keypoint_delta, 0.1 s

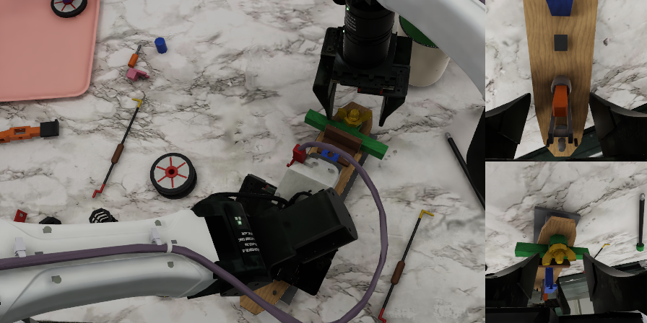R 135 608 352, 10 99 -3, 96 -11 -24, 67. L 22 657 167, 26 85 45, 88 -1 -48, 87. Camera 697, -5 91 41, 100 5 0

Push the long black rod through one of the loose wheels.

R499501503491498506500501503 L500500500496500502504500498
